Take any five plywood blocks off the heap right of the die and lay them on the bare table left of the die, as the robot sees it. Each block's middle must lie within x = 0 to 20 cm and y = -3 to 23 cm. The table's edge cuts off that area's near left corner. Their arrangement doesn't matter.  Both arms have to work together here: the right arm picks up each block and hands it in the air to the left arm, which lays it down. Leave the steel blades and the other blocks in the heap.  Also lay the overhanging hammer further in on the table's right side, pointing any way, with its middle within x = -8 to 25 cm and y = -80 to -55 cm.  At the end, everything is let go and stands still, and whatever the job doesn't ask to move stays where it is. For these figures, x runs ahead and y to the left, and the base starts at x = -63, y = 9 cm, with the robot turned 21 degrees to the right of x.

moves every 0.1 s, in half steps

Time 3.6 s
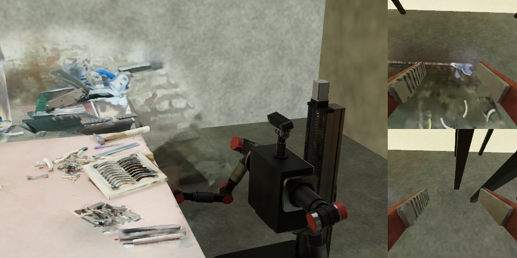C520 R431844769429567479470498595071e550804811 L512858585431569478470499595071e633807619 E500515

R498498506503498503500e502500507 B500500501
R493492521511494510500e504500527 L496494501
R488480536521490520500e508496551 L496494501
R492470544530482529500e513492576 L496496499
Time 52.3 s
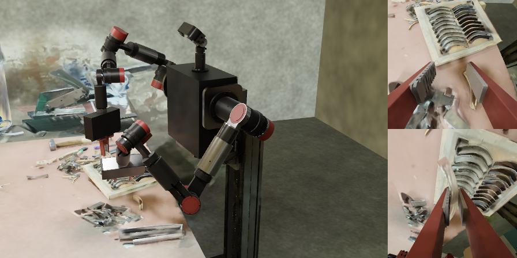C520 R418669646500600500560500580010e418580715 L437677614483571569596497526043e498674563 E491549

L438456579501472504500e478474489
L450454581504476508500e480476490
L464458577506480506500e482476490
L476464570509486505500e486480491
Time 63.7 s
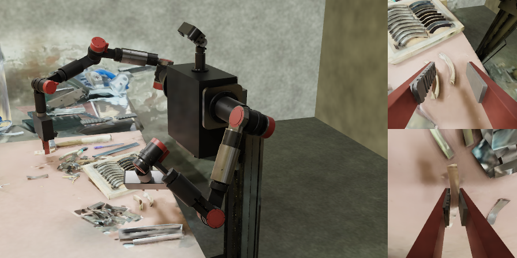C520 R346689698501600501554500416010e395593742 L464685608501564577600500498042e517682553 E491549

hold
hold
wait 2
R507498490500494500491e501498496
R533492462499476497491e506496487
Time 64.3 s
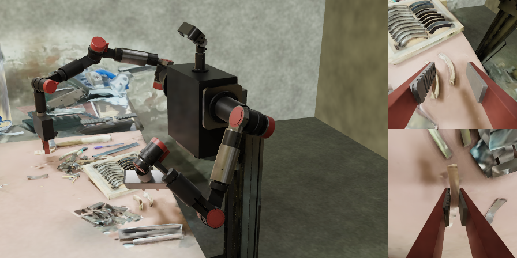C520 R346689697501600500554500416010e396593742 L464685608501564577600500498042e517681553 E491549

R566486428499452496491e513492473
R597480402499432496491e519488460
R623472385497418495491e524486451
R639464382499408498491e529486446
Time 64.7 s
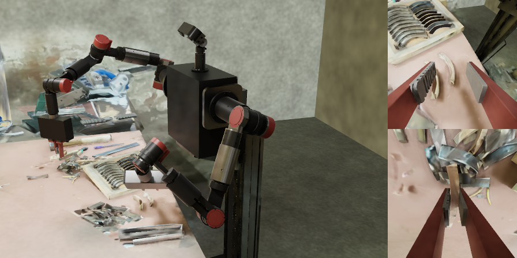C520 R366685677505600500588496452010e399590735 L464685608501564577600500498042e516681553 E491549

R652462388498400499491e534486444
R656460401498400501491e537484447
R654458415497402503491e539486449
R638462434497412503491e537488455
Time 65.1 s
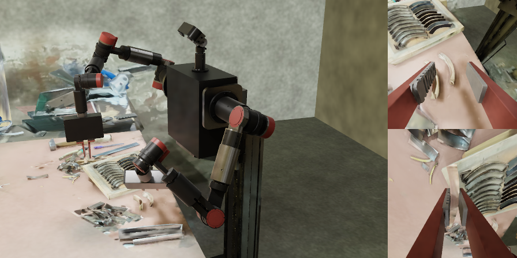C520 R403675654503600501594497534010e408587722 L464685608501564577600500498042e516681553 E491549

R618468449497426503491e533490460
R588474466499444504491e526492470
R551484482499468502491e516496482
R519494493499490502491e506498494
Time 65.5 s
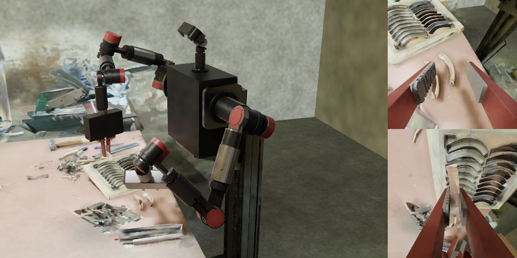C520 R420670647501600500576499565010e413586716 L464685608501564577600500498042e516681553 E491549

hold
hold
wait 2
L490498505498496499500e494496500
L462490522497486497500e478490504
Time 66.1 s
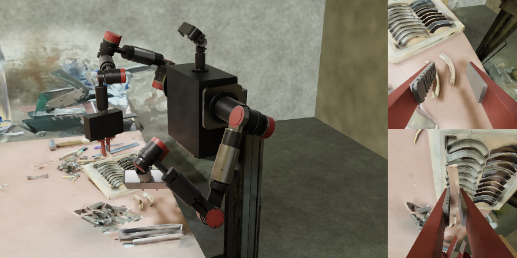C520 R420670647501600500576499565010e413586716 L462685609500565576600499501042e515681553 E491549

L429480541495476494500e459482510
L405468557493468496500e443474514
L393456569494462498500e436468518
L394446578499462502500e435464520
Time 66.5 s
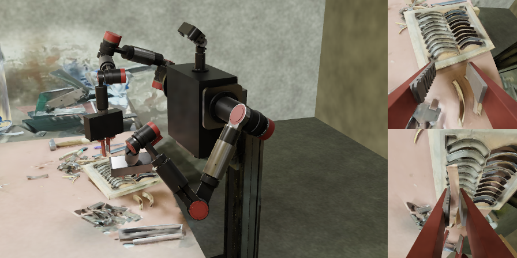C520 R420670647501600500576499565010e413586716 L442677622483568571596496528042e504675556 E491549

L402438579502466507500e439460521
L419438573502472507500e446460519
L441446561504480508500e457468516
L468466536502488507500e478482510
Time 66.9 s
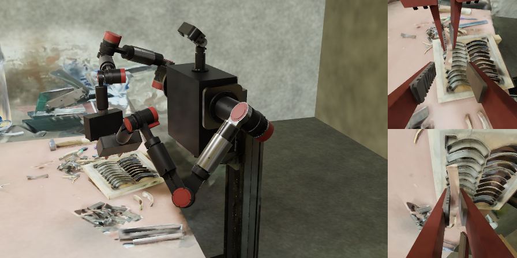C520 R420670647501600500576499565010e413586716 L426665636466565568589499546042e493668560 E491549

L490486514e492494504
L497496503
hold
hold
hold
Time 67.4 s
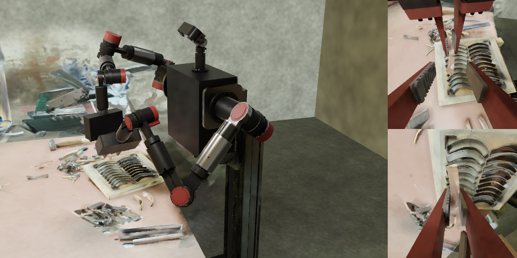C520 R420670647501600500576499565010e413586716 L425665637465565567588500547042e492667560 E491549

L499502504502504501488
L498506508502506501488
L498506508500504500494
L496506507
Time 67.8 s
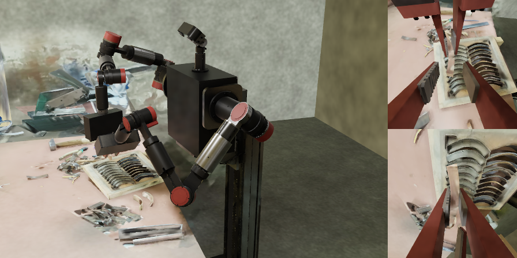C520 R420670647501600500576499565010e413586716 L425666638466565568590500544032e492668561 E491549

L496506507500502500500
L498504506500504500500
L498504506
L496504507500504500500
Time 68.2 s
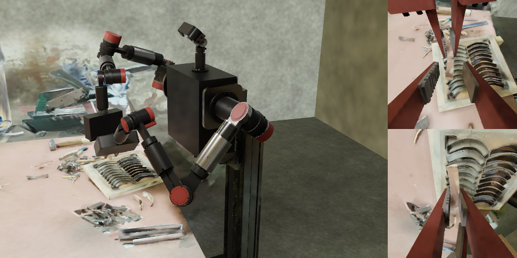C520 R420670647501600500576499565010e413586716 L424667639467565569590500543032e492668562 E491549

L496504505
L498504506500504500500
L498504506
L498506506500502500500
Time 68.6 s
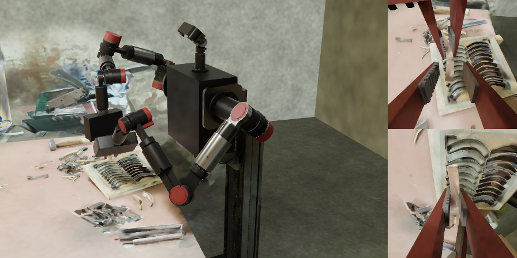C520 R420670647501600500576499565010e413586716 L424668640470565570592500540032e491668562 E491549

L496506507502504501500
L496504507
L499502504500502500469
L500500500500502500469
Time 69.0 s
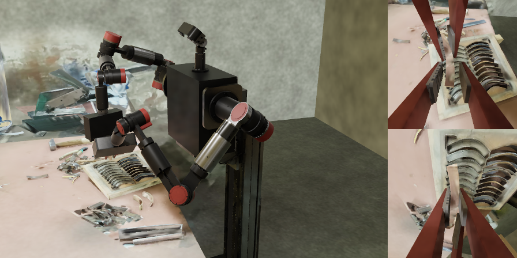C520 R420670647501600500576499565010e413586716 L423669641471564571592500538016e491668563 E491549

L500500500500500500479
L500498500500500500491
L500500500500500500491
L500500500500500500491
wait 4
R500500500500500500525
R500500500500500500525
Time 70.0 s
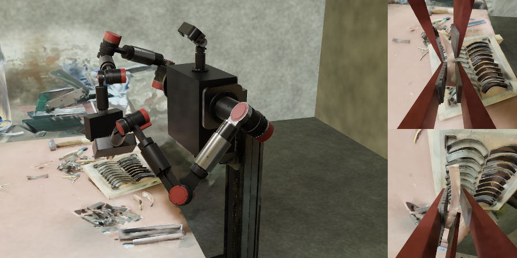C520 R420670647501600500575499566016e413586716 L423669642471564571593500538010e491668563 E491549

R500500500500500500518
R500500500500500500506
hold
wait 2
R496476505
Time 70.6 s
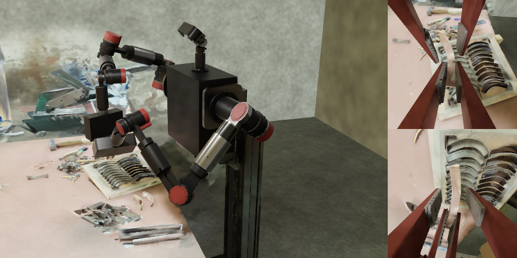C520 R419670647500600501575499566034e413585716 L423669642471564571593500538010e491668563 E491549

R493452510
R494468505
R498492499
hold
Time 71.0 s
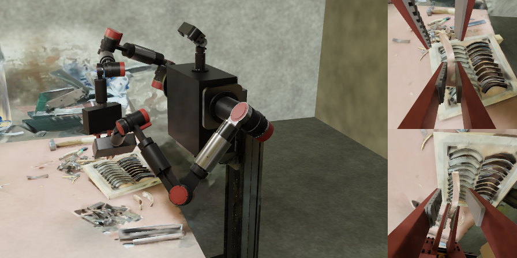C520 R418664648499600500576500566034e413583718 L423669642471564571593500538010e491668563 E491549

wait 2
L507506492e507502490
L530524470500506500491e532510464
L561546444497512501491e562518435
L592560426498516501491e592520413
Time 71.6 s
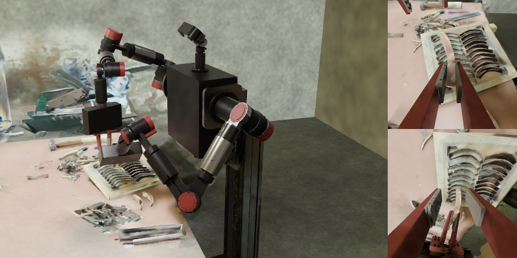C520 R418664648499600500576500565034e413583718 L433676633476565572595501531010e501670553 E491549

L616562423500520500491e612512402
L633556428499522498491e622496403
L639546436499524498491e619480411
L630532452499522498491e608472428
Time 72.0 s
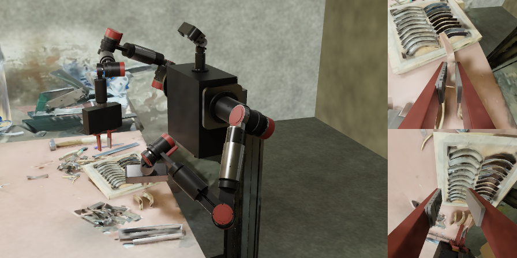C520 R418664648499600500576500565034e413583718 L458686620487565575599501515010e523670535 E491549

L605522465499516496491e583470448
L564510482501508496491e551478470
L525502493e518490489
L503500497
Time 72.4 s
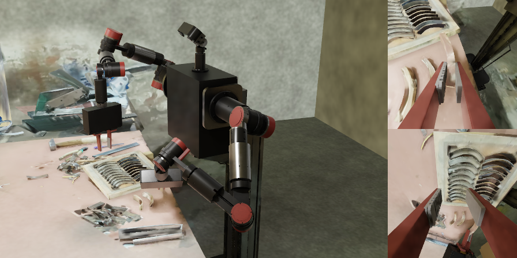C520 R418664648499600500575500566034e413583718 L473688616494565576600499508010e535665528 E491549

hold
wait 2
R491502508500496500500e496496507
R471508525499486504500e485490527
R447518549499476510500e474482551
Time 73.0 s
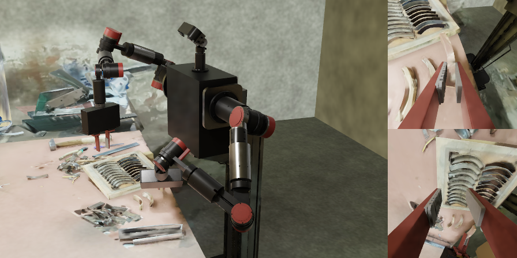C520 R416665650499600500572500570034e412582720 L473688616494565576600499508010e535665528 E491549

R431528575500466513500e467476572
R429538601501458509500e466472590
R439546623505454506500e470472604
R457552639506452502500e476476612
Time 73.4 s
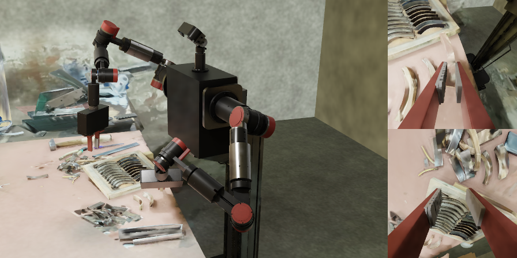C520 R401675675492600501541503591034e405577741 L473688616494565576600499508010e535665528 E491549

R481554641504454495500e482480612
R504550635503460490500e490484606
R520544617501468490500e497490591
R525534589500476492500e499494569
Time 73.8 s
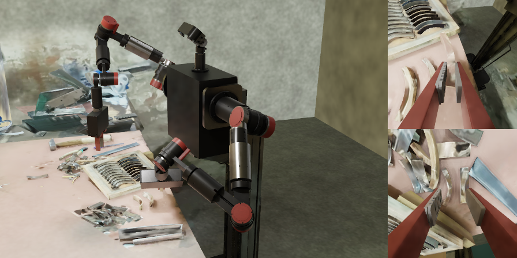C520 R403686703499600501513499599034e402574761 L473688616494565576600499508010e535665528 E491549

R519518552500486494500e502498540
R507504517e502498515
hold
hold
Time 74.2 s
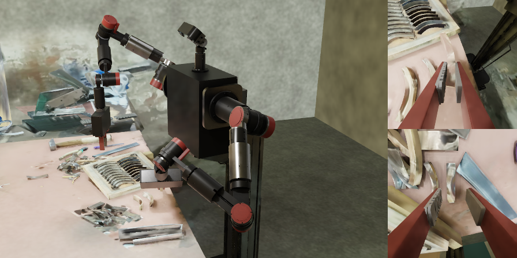C520 R405688708500600501508499600034e403574765 L473688616494565576600499508010e535666528 E491549

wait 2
R496512499 L500512500
R492524498 L502522501
R493526496 L502526501498502499491
R495526496 L500526500
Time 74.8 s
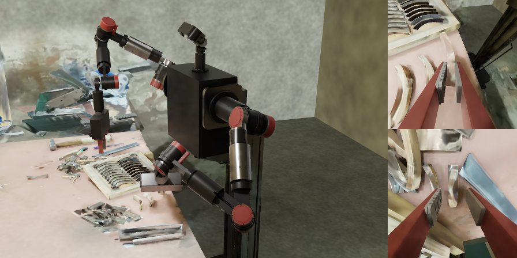C520 R404692707501600501508499600034e401576764 L473692616495565576600500507010e536667529 E491549

R496518499 L500518500
R498518499 L500514500
R500524500 L500514500
R500528500 L500516500
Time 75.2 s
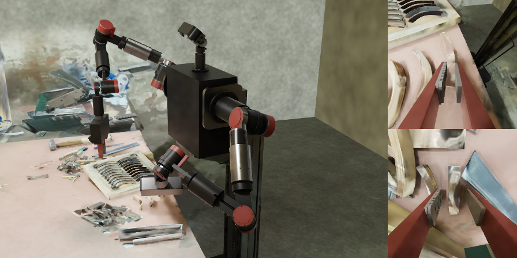C520 R403697707501600501508499600034e400578762 L473696616495565576600500507010e537668530 E491549

R500528500 L500516500
R500524500 L500512500
R500510500500500500466 L500506500500500500516
R502502501500500500466 L500500500500500500516
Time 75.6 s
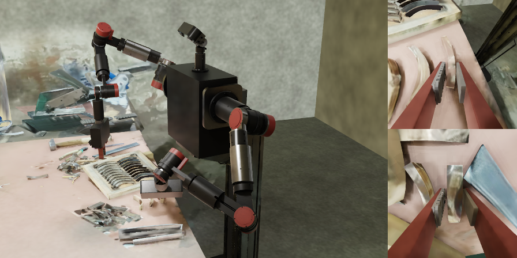C520 R403701707501600501508499600020e398580760 L473698616495565576600500507020e538669530 E491549

R500500500500500500476 L500498500500500500510
R500500500500500500484
R500500500500500500484
R500500500500500500484
R500486500 L501490498
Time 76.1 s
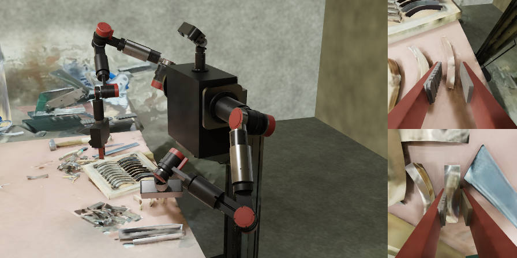C520 R403700706501600501508499600017e399580761 L473698616495565576600499507025e538669530 E491549

R500474500 L499478496
R500472500 L499476496
R500472500 L499476496
R500472500 L500474494
